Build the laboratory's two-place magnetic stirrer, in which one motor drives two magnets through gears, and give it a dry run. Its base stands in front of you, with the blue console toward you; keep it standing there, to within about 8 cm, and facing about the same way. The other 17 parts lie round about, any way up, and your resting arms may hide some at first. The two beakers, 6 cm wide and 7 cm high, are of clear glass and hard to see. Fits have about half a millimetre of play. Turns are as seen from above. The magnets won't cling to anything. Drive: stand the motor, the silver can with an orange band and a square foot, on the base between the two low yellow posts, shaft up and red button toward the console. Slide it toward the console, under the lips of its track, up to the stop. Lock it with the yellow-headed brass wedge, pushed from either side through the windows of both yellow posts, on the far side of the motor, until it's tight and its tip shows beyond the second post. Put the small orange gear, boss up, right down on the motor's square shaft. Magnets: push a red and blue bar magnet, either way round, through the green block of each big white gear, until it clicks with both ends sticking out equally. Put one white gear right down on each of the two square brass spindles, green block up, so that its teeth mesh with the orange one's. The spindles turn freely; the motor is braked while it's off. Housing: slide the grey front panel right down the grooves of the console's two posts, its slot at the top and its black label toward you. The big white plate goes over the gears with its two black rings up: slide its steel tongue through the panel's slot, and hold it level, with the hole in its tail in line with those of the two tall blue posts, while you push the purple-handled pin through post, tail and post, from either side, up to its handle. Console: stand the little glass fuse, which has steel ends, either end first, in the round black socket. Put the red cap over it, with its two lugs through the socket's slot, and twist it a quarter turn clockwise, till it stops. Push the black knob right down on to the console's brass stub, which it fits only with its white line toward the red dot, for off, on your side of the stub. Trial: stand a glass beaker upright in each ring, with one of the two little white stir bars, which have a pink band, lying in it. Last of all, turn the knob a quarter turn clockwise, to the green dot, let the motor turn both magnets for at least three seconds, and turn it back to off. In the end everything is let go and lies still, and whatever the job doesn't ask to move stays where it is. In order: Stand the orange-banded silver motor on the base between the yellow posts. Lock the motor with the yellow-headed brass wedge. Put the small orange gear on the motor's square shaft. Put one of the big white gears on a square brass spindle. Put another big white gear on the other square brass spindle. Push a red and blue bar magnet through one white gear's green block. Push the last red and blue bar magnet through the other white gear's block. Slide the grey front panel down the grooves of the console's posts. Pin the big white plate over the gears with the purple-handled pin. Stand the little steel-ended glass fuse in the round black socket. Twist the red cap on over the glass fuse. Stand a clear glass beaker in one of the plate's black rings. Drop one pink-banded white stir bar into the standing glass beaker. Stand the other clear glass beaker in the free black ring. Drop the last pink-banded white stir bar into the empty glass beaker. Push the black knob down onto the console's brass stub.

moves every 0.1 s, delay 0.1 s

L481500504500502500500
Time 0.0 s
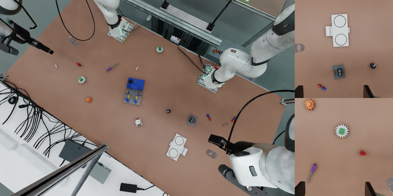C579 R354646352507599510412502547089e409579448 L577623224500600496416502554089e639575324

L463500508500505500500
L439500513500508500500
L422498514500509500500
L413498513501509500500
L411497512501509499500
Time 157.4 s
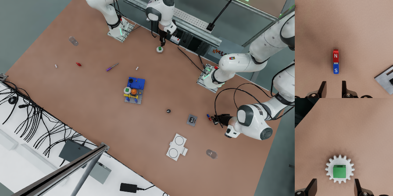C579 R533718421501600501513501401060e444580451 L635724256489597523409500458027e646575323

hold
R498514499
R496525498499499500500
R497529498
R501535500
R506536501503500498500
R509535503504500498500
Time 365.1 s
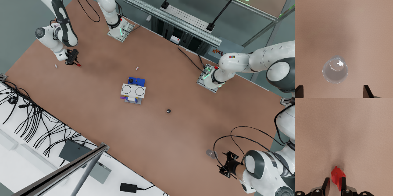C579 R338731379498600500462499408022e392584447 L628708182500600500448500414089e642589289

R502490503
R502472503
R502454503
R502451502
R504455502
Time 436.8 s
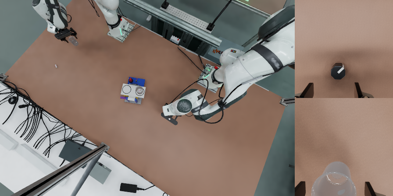C579 R321732439500600500412500452082e397579457 L548721268501600499417501556064e625579317

R500500500500500499460
R500500500500500499460
R500501500500500499460
R500501500500500500460
hold
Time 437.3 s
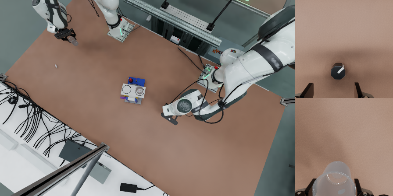C579 R321732439500600500412500452059e397579457 L548721268501600499417501556064e625579317

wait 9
R500488500
R500476500
R502456498
R503438495
R510421487
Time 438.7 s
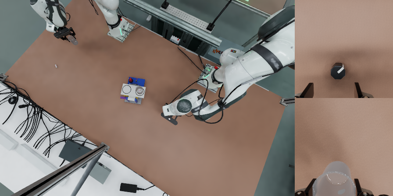C579 R321728439502600501413502451059e401578462 L548721268501600500417501556064e625580317

R517411482498503502490
R528416474498504502490
R536425467499504503490
R544449457501504504490
R550470449502504504490
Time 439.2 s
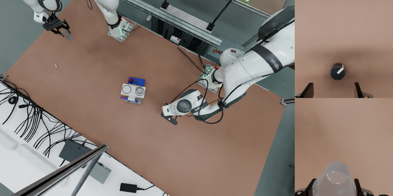C579 R330700428504600498412502452059e418575481 L548721268501600500417501556064e625580317

R555488442503504504490
R556498438503504503490
R559500437502504502490
R561499437501504502490
R564498441500505502490
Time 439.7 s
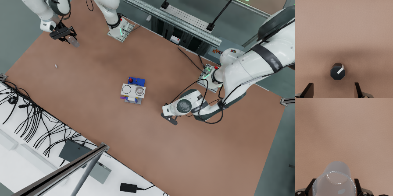C579 R353695405502600500411502453059e425575485 L548721268501600500417501556064e625580316

R566498444500505502490
R568499447500505502490
R570500448500505501490
R568500445500505501490
R565500440500505501490
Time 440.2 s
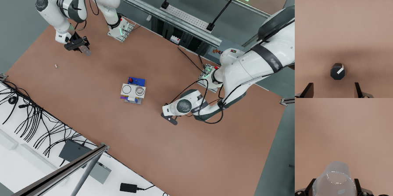C579 R381694385502600500410502456059e426575482 L548721268501600500417501556064e625580316

R563501434500505501490
R562503428500505501490
R562505425500505500490
R563506422500505500490
R564507421500505500490
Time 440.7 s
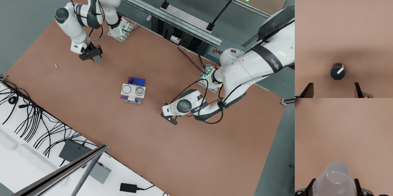C579 R407692365500600500409500458059e426574472 L548721268501600500417501556064e625580316

R565507421500505500490
R564507421500505500490
R563507422501504501490
R562506423501504501490
R562506423502504502490
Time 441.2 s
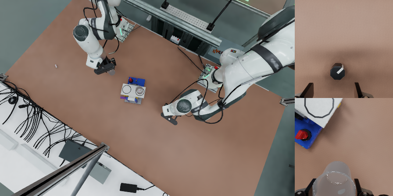C579 R434692341502600498408501460059e424577451 L548721268501600500417501556064e625580316

R560508425501505502490
R557510427501505502490
R543519440501504502490
R529526452501504502490
R512531467500504502490
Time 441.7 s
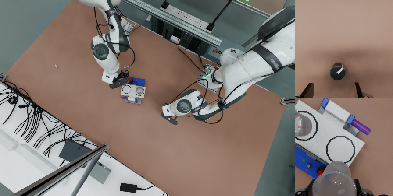C579 R457694320503600500408503462059e425586430 L548721268501600500417501556064e625580316

R502532477500504503490
R497525483499504503490
R496518484498503503490
R496513485497503503490
R496511485497503503490
